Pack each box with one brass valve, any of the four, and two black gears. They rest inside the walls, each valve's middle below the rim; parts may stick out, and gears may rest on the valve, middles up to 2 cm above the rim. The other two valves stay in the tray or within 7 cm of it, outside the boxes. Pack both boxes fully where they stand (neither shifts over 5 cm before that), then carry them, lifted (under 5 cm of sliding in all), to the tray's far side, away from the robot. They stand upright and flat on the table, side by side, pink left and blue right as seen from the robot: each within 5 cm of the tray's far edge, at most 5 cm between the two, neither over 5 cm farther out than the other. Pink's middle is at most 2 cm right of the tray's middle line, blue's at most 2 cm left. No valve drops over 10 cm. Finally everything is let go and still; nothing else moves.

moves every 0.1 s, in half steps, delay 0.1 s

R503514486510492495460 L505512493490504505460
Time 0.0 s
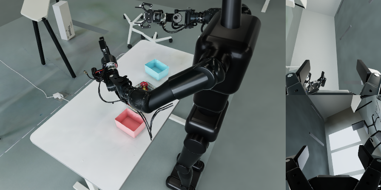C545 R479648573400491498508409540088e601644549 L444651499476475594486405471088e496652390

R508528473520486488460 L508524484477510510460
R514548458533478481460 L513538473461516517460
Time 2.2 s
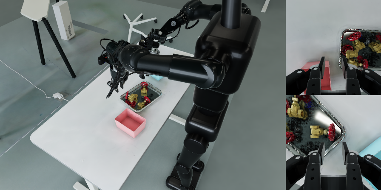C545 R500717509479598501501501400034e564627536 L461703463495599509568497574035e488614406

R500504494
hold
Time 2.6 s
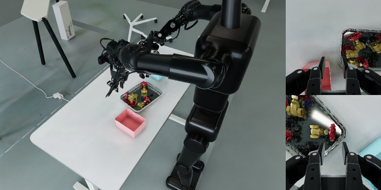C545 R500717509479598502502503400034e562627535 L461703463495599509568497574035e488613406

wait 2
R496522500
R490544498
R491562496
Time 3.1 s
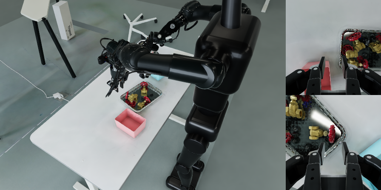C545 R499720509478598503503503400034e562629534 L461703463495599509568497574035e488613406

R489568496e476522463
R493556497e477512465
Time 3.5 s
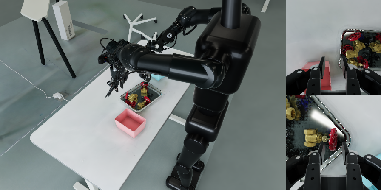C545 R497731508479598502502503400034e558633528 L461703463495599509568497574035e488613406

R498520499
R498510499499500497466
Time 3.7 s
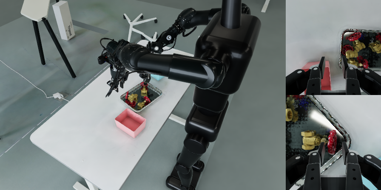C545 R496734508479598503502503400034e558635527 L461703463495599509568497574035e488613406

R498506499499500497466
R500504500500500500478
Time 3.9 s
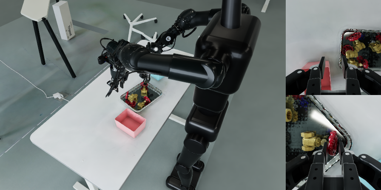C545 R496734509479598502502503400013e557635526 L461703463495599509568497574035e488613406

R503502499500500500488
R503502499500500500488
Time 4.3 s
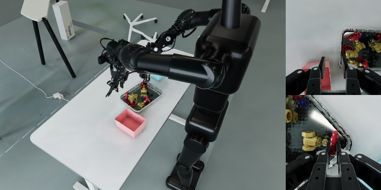C545 R496734508479598502502503400013e557635526 L461703463495599509568497574035e488613406

hold
hold
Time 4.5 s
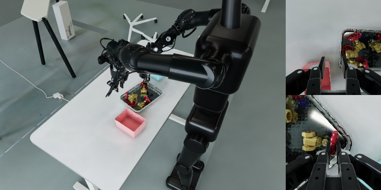C545 R496734508479598503502503400013e558635526 L461703463495599509568497574035e488613406

hold
R502474501
R502446501
R499424525499494502490 L516506504
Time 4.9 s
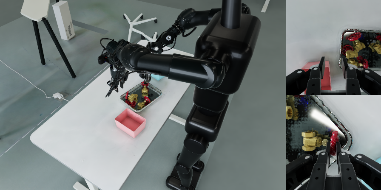C545 R497731508480598502502503400013e558632529 L461703463495599509568497574035e488613406

R507422548501488503490 L531510510e507476516
R522428588501482503490 L549516513e510470523
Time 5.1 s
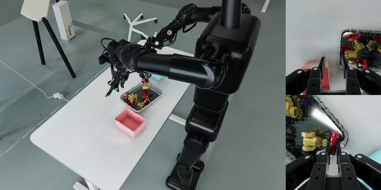C545 R498725510480598501506502400013e560628532 L463704464495599510567496574035e489612406

R531436607501474503490e550422558 L552516514
R541454632502474501490e553432551 L567522515
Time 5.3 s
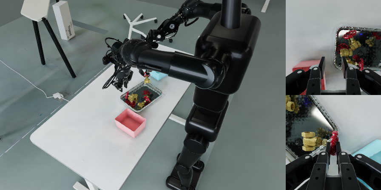C545 R503718521480598498517502402013e565620539 L469706466495599510567496574035e490610409

R540464634501470503490 L573526518
R537484626501474503490 L580528520e518482541
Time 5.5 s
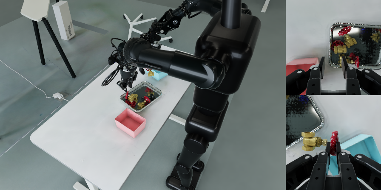C545 R506715531481598496527502404013e569616542 L474708467494599510567497574035e490609411

R535498614501478503490 L584528522e525478551
R524502582501484503490 L573524518
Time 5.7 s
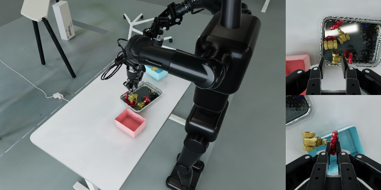C545 R511715545480598494538502408013e573614545 L485711471495599510567496575035e492608415

R516502558502490501490 L567524515
R503500525 L557520514
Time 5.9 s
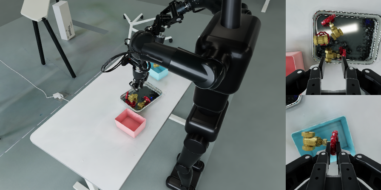C545 R513715550481598493541502409013e574614546 L489713472494599510567497574035e494607418

R498498512 L555518513e525490540
R494496500 L542516508e526484538
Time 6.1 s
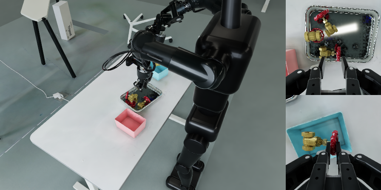C545 R514716552481598493542502409013e574615546 L495715474495599510567496574035e495608421

R494496500 L528510505
R496496500 L514504501
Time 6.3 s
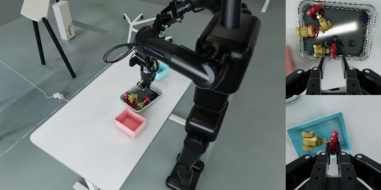C545 R514716552481598493542502409013e574615546 L499716475495599509567496574035e498606425

R495496502 L507502498
R496496500
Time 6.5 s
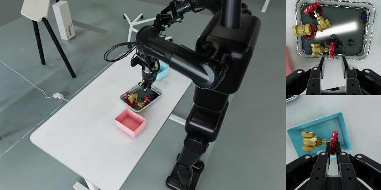C545 R514716552481598493542502409013e574615546 L500716475495599509567497574035e498606426

R496498500
hold
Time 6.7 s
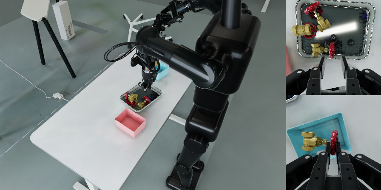C545 R513715552481598494542502409013e574615546 L500716475495599509568497574035e498606426

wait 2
R500522500 L501522498
R500544500 L501544498
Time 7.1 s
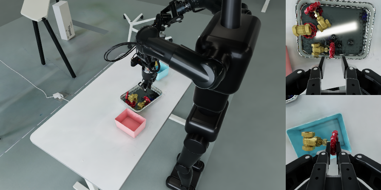C545 R513716552480598494542503410013e574616545 L500717475495599509568497573035e498608426

R503562497 L499564497
R501568496 L501570498
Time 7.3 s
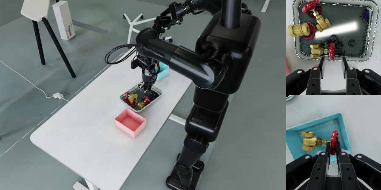C545 R513721552480598494542503409013e573619545 L500722475495599509568497573035e498611427

R503560497 L501558496
R503550497 L503544497
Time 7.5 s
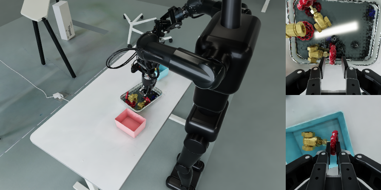C545 R513727552480598494542503409013e571623543 L500728475495599509568497573035e499616428

R503536499 L500528500
R503530497 L500520500
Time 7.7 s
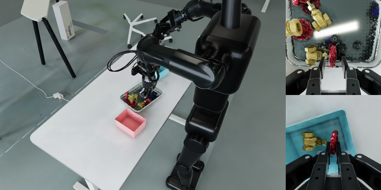C545 R512732552480598494542503409013e570628542 L500732475495599509568497574035e499619429

R504518500500500500514 L498512499500502500465
R504510500500500500510 L498508499500502500465
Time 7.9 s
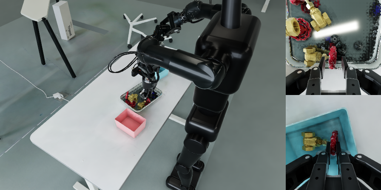C545 R512733552480598493542503409013e570629541 L500733475495599509568497573029e499620429

R504504501501500498508 L498504499500500500478
R504504500 L499502497500500500489e495506492
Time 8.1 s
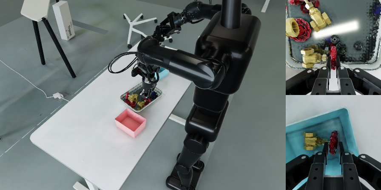C545 R512734552480598494542503409022e570629541 L500734475495599509568497573012e499621429

R504504500 L499502497500500500489e495506492
R504504500 L501502498500500500489
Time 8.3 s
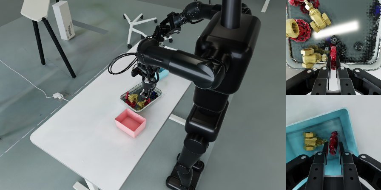C545 R512734552480598494542503409022e570630541 L500734475495599509568497573012e499621429

R504502500
hold
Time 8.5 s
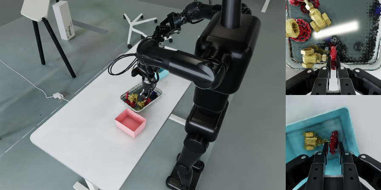C545 R513734552480598494542503409022e570630541 L500734475495599509568497573012e499621429

hold
hold
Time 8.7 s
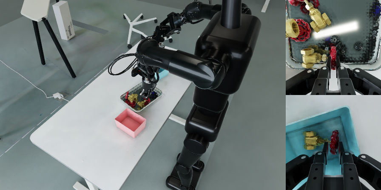C545 R513734552480598494542503409022e570630541 L500734475495599509568497573012e499621429

hold
R499470502500500500526 L501472498
R499440502500500500526 L501440498
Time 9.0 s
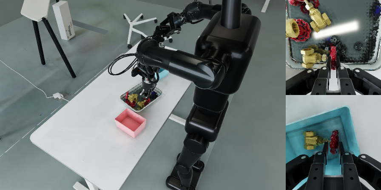C545 R513733552481598493542502409026e570629541 L500733474495599509568497573012e499620428

R493416495501502503518 L489416485502508501490
R492408482 L481412467502516501490
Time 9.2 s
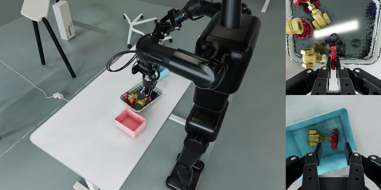C545 R514727552481598494542502409045e571623543 L500727474496600509569497572012e498615427

R481438445495508507500 L466428427502534501490
R473472416493518512500 L456446397502550501490
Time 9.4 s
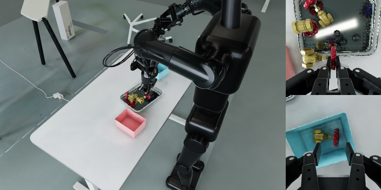C545 R513719549480598494540503408048e573617545 L499719469496599510576496565012e496607421

R476502379491522512500 L451468367499556502490
R474512363491522512500 L452478365500558500490
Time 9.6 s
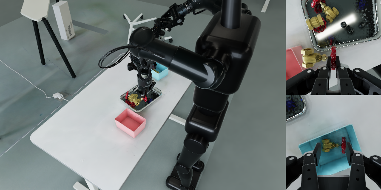C545 R509717540475597495532503405048e575616546 L494715457498599510588497548012e493601412

R473520350489522511500 L458494372500552500490
R471520349489522513500 L458504383500548500490
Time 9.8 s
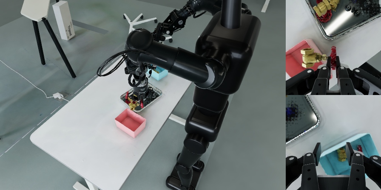C545 R506718527470595495523502403048e574619545 L490713444500599510596497528012e491598401

R472520347489522513500 L471506416501534498490
R472520347489522511500 L479506443500520500490
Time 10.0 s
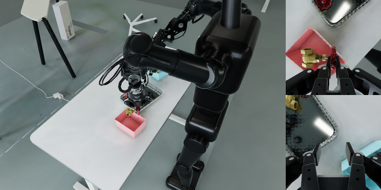C545 R502721510464593495511499401048e569626542 L486714431503600509600496509012e491597392

R474518357489520511500 L487502478502510501490
R477516366489518511500 L494500493
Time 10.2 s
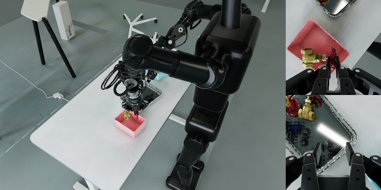C545 R500722499461592496505498400048e566630538 L485714428503599509600496505012e491597390

R485512402493514506500e452514441 L497500503
R488508431494510504500e456488448 L497500503
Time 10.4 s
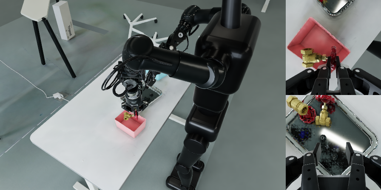C545 R498724485458590495497493400048e560634531 L485714428504599510600496505012e491597390

R487500473
R494500489
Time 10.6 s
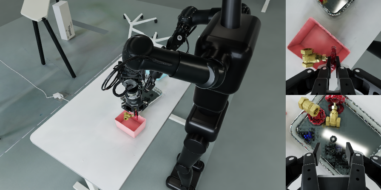C545 R497724482456590496496493400048e558633528 L485714428503599510600496505012e491597390

hold
hold
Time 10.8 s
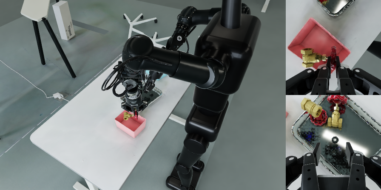C545 R496724482456590496496493400048e557633527 L485714428503599510600496504012e491597390

hold
R498520499 L498518499
R498542499 L500536500
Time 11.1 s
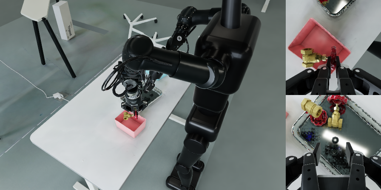C545 R496725482456589496496493400048e557633527 L484715428503599510600497505012e490597390

R503560499 L503548497
R503566499e492526471 L504550500
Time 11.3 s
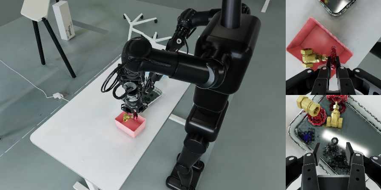C545 R496730482455589496496493400048e557636525 L484719428503599511600497505012e489600391

R503554499e491518473 L503550499
R500538500 L503546499
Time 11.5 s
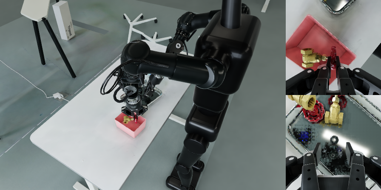C545 R496737482456590496496493400048e556639522 L484725428503599511600497505012e488605393

R501524498 L503538497
R503518499 L504532500
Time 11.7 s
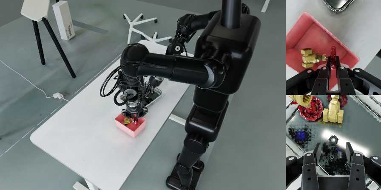C545 R496739482456590496496493400048e556640521 L484728428503599510600497505012e488607394

R501512498 L504526500
R501508498 L502522501
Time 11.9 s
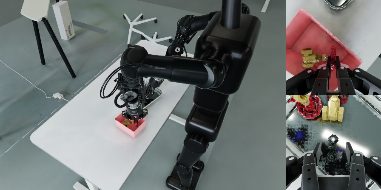C545 R496741482456590496496493400048e556641520 L484731428503599510600497505012e487610395

R501506498500500500460 L500512500500500500514
R500504500500500500460 L502506501500500500511
